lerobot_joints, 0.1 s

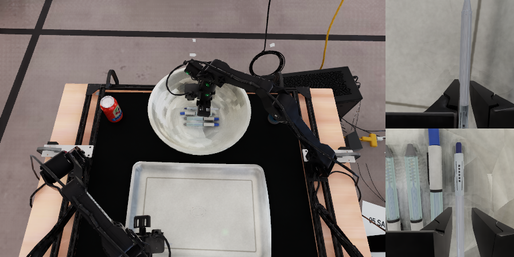R joints -33 144 129 -66 -8 -32, 267 -8 37, -3 21 -98, 100 -1 -3, 18. L joints -48 118 84 -49 -12 -51, -281 159 32, 5 -23 -97, -100 -7 -3, 8. Camera -307 12 1024, 43 1 -90, 2 -100 0
{"right_j1.pos": -33.1, "right_j2.pos": 144.0, "right_j3.pos": 128.8, "right_j4.pos": -65.6, "right_j5.pos": -7.9, "right_j6.pos": -31.7, "right_grip.pos": 22, "left_j1.pos": -47.8, "left_j2.pos": 118.1, "left_j3.pos": 84.3, "left_j4.pos": -49.0, "left_j5.pos": -11.7, "left_j6.pos": -51.0, "left_grip.pos": 11}

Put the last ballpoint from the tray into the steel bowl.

{"right_j1.pos": -33.1, "right_j2.pos": 144.0, "right_j3.pos": 128.8, "right_j4.pos": -65.6, "right_j5.pos": -7.9, "right_j6.pos": -31.7, "right_grip.pos": 21, "left_j1.pos": -47.8, "left_j2.pos": 117.4, "left_j3.pos": 83.8, "left_j4.pos": -48.3, "left_j5.pos": -11.6, "left_j6.pos": -51.0, "left_grip.pos": 0}
